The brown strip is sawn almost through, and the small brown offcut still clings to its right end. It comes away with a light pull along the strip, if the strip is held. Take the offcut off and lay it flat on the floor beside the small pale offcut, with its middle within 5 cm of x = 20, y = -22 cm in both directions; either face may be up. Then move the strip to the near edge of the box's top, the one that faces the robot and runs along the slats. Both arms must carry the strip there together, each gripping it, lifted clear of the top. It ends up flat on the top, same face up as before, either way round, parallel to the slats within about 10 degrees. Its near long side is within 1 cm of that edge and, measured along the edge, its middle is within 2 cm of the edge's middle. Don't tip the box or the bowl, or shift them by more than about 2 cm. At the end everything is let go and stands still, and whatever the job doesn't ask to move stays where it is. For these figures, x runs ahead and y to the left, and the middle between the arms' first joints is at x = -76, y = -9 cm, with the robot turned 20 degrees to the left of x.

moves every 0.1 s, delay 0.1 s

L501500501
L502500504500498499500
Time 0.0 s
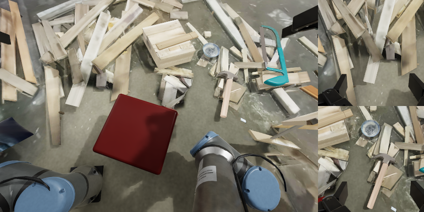C570 R592561316498589545600500503088 L406562307496589546600502506088

L505499508499496498500
L509498513499494496500
L513497517498493495500
L516498521498491494500
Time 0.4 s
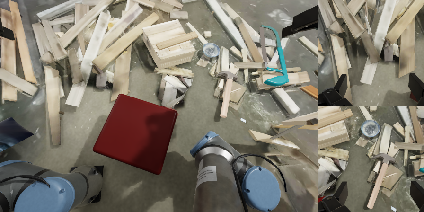C570 R592561316498589545600500503088 L409562310496590544599498512088

L519498525497489493500
L521499528496487493500
L525500531496485492500
L528502534496484492500
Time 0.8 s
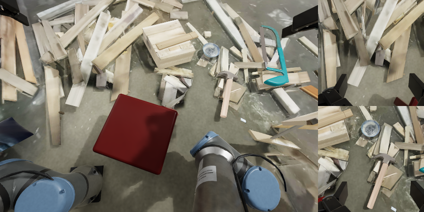C570 R592561316498589545600500503088 L415562319498591540596491525088

L531504537495482491500
L534506540495481491500
L537509541494480491500
L540512542494479491500
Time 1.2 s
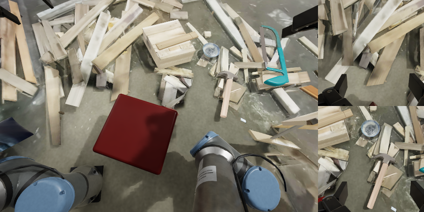C570 R592561316498589545600500503088 L428564334499594534585483550088

L543514544494478491500
L545518544494477492500
L547522543494476493500
L549525542493476493500
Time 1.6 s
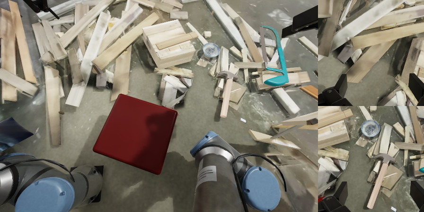C570 R592561316498589545600500503088 L441569348501596527568480570087

L551529541493475494500
L552533540493475494500
L552536538493475495500
L552539535493475496500
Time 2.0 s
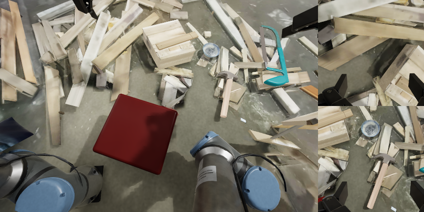C570 R592561316498589545600500503088 L462582364501598518538483591088

L552540532493476497500
L551543529493476498500
L550544526494477498500
L549546523494477499500
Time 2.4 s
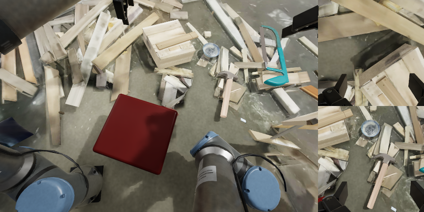C570 R592561316498589545600500503088 L478594374500599511512489599088

L547546520495478499500
L544545518495479500500
L540544514495480500500
L537542512496482501500
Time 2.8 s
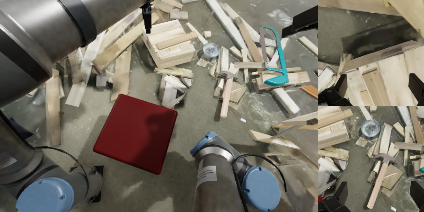C570 R592561316498589545600500503088 L494611381499600504485496599088

L534540509496483501500
L531536507497485501500
L526532506497487501500
L522528504498489501500
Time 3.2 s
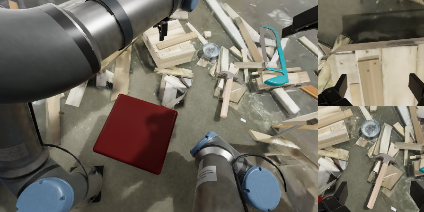C570 R592561316498589545600500503088 L506624384498600499465500594088

L518523503498491501500
L513517501498494501500
L508510501499497501500
L504505500
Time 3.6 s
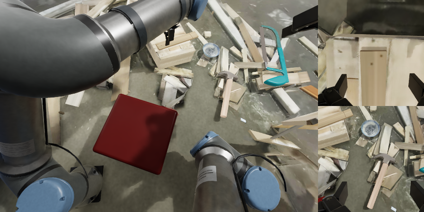C570 R592561316498589545600500503088 L511632385497600497455502589087

L501502500
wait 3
R500500501
R501500505499502502500
R503500510498504503500
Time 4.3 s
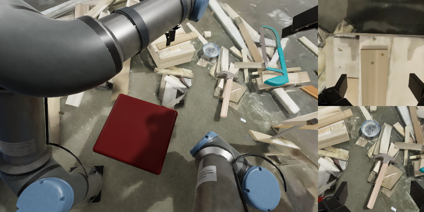C570 R592562317498589545600501503088 L512633385496600496455501589087

R505499517497506505500
R506500523496508506500
R507501530495510508500
R506504535493512508500
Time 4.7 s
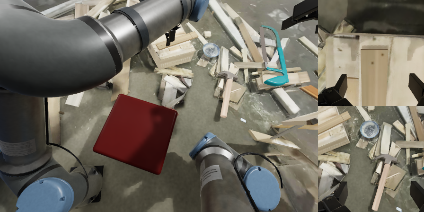C570 R594562323496591542600507495088 L512633385496600496455501589087

R505507541492513509500
R503512547491514509500
R502517553491516509500
R498523557490517508500
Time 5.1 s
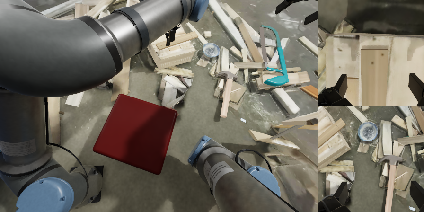C570 R596565338491594534596517477088 L512633385496600496455501589087

R494528561489518507500
R489534563489518506500
R484540565489519505500
R479546565489519504500
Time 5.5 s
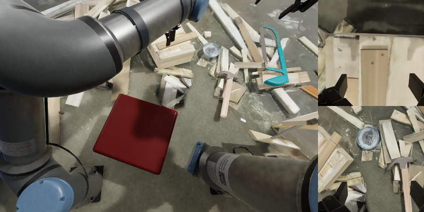C570 R593576360490597523586520454088 L512633385496600496455501589087

R474552564489519503500
R470556560489518502500
R465560556490518501500
R463561552490517500500
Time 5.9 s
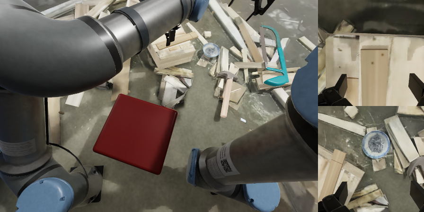C570 R582597384490599510570514430088 L512633385496600496455501589087

R461562546491516499500
R461560540492515499500
R462558533493514498500
R465553528494512498500
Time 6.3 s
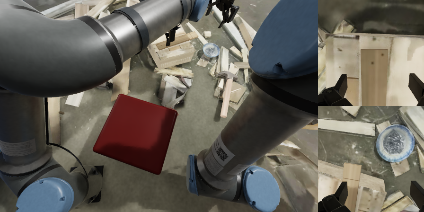C570 R570616398492600502557506418088 L512633385496600496455501589087

R469547522495510497500
R474538516496508498500
R480529511497506498500
R488517507499504499500
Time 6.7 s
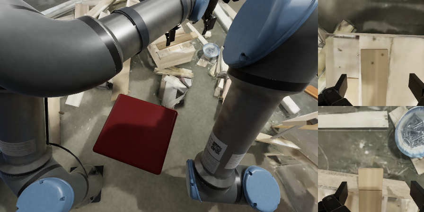C570 R559632405495600497547499412088 L512633385496600496455501589087

R495508503
R499502501
hold
hold
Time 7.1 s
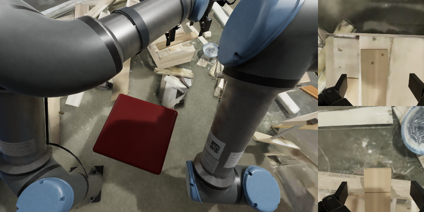C570 R557635406496600497544499410088 L512633385496600496455501589087

hold
R500502500 L500502499
R500503500 L500503499
R500504500 L501505498
R500504500 L501503499
R500504500 L501504498
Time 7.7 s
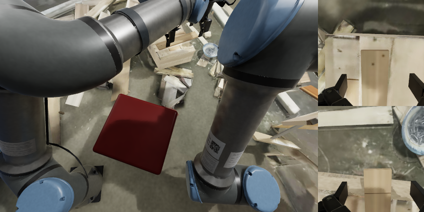C570 R557636406496600497545499410088 L512634385496600496455501589087

R500504500 L500503499
R500504500 L500503499
R500504500 L500502499
R500503500 L500502499
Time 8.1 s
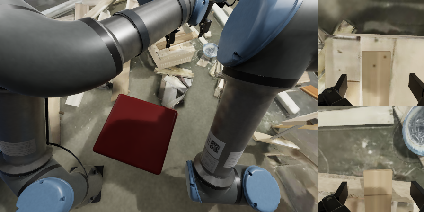C570 R557637407496600497545499410088 L512636384496600496455501589087

R500503500 L501502499
R500502500
R500503500 L501501499
R500503500 L500502499
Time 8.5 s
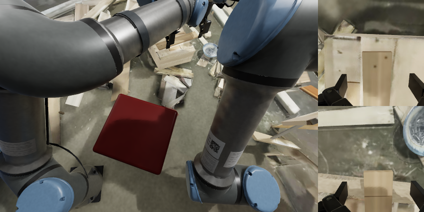C570 R557638407496600497545499410088 L512636384496600496455501589087

R499503499 L500503499
R499503499 L500502500
R500503499 L500502500
R500502500 L500502500
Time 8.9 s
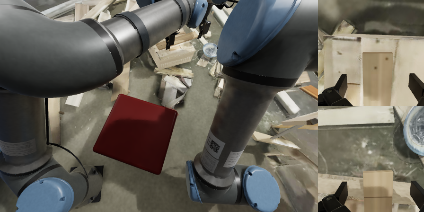C570 R557639406496600497545499410088 L512637384496600496455501589087

R500503500 L500503500
R500502500
hold
R500501500
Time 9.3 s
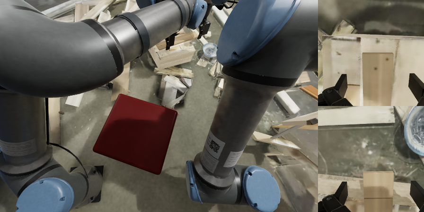C570 R557639406496600497545499410088 L512638384496600496455501589087

R500501500500500499460 L500500500500501499460
R500501500500500499460 L500500500500501499460
R500500500500500500460 L500500500500500499460
R500500500500500501460 L500498500500499500460
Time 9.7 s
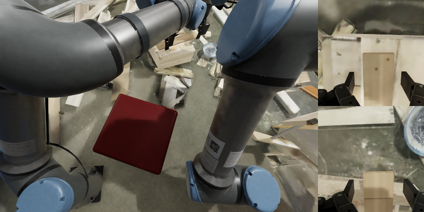C570 R557640406497600497545499410056 L512639384497600496455502590053

R500501500500500500460 L500498500500500500460
R501501500500500500460 L500498500500501500460
R501500500500500499460 L500499500500501500460
R500500500500500500460 L500499500500500500460
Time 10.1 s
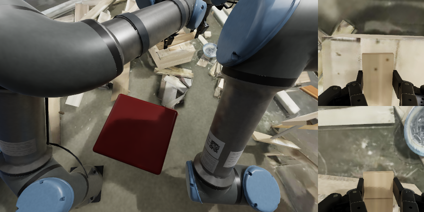C570 R557640406496600497545499410043 L512638384496600496455502589044

R500500500500500500460 L500499500500500500460
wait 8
R501500501
R502500501
R504500502
R505500503
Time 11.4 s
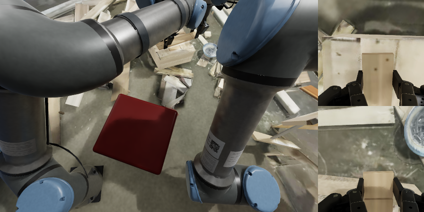C570 R557640406496600497545499411043 L512638384496600496455502590044

R506500503
R506500503
R507497504
R509495505
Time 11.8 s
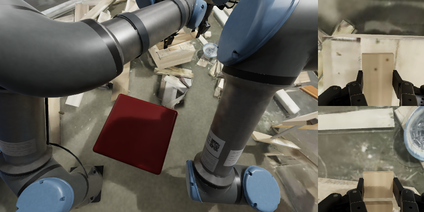C570 R559640407496600497545499411043 L512638384496600496455502590044

R509491505
R509490505
R508489504
R507490504
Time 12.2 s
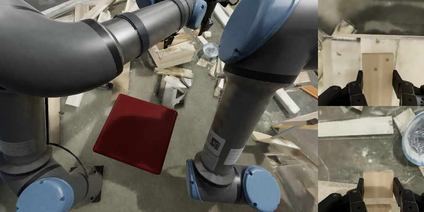C570 R562637409496600497545499411043 L512638384496600496455502590044

R504493502
R501495502
hold
hold
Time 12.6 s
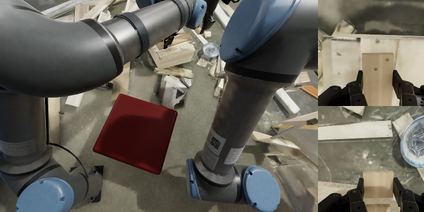C570 R563635410496600497545499411043 L512638384496600496455502590044

R509504508
R533515527
R566532549501500499490
R592547561502500498490
R602555558502500497490
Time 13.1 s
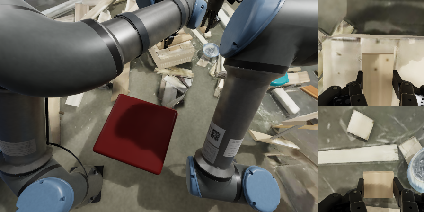C570 R578642421497600497545499411043 L512638384496600496455502590044

R593552544502500498490
R566537526
R531518510
R508504503
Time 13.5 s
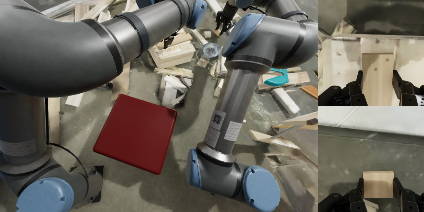C570 R608659436499600500545500410043 L512638384496600496455502590044

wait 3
R499501500
R499502500
R500503500
R500503500
R500504500
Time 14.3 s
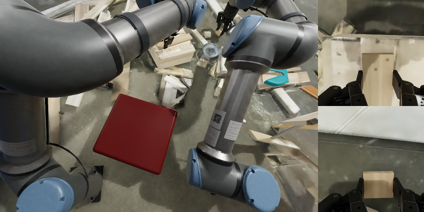C570 R608659436499600500545500410043 L512638384496600496455502590044

R499504500
R499504500
R499503500
R500503500
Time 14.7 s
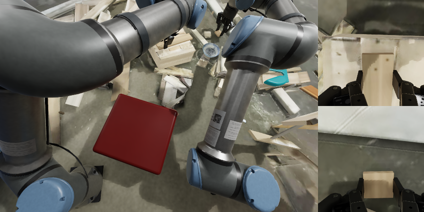C570 R608660436499600500545500410043 L512638384496600496455502590044

R500503500
R500503500
R500503500
R500503500
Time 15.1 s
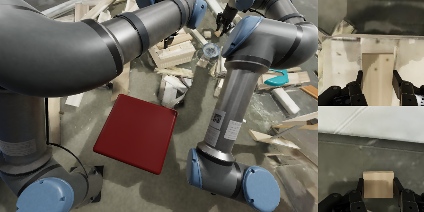C570 R608661436499600500545500410043 L512638384496600496455502590044

R500503500
R499503499
R499502499
R500502499
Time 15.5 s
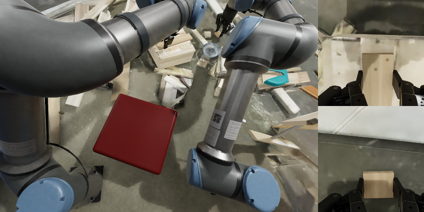C570 R608662436499600500545500410043 L512638384496600496455502590044

R500500500
hold
R500499500
hold
R500499500500500500519
R500499500500500500519
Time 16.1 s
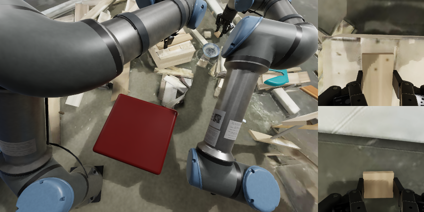C570 R608662436499600500545500410043 L512638384496600496455502590044

R500499500500500500519
R500499500500500500514
R500494500
R500489500
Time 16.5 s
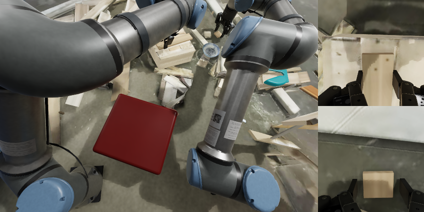C570 R608662436499600499545500410062 L512638384496600496455502590044

R498478499500500500512
R497469499501500500512
R488460494501500500525
R481456490501500500514
